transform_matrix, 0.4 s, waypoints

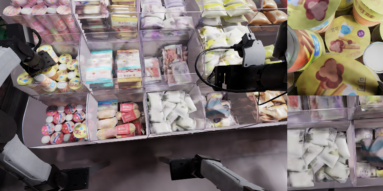R 274 -325 356, 49 1 -87, -2 -100 -2, 98. L 491 386 163, 36 29 -89, 60 -80 -1, 66. Camera 83 -38 705, 39 -7 -92, -8 -100 4
right matrix: 0.871 -0.016 0.490 0.274 -0.022 -1.000 0.007 -0.325 0.490 -0.017 -0.871 0.356; gripper: 0.098
left matrix: 0.709 0.604 0.365 0.491 0.531 -0.797 0.288 0.386 0.465 -0.011 -0.885 0.163; gripper: 0.066

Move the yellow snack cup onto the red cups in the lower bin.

right matrix: 0.871 -0.016 0.491 0.274 -0.022 -1.000 0.007 -0.325 0.491 -0.017 -0.871 0.356
left matrix: 0.786 0.450 0.425 0.492 0.394 -0.893 0.217 0.386 0.477 -0.003 -0.879 0.231; gripper: 0.052
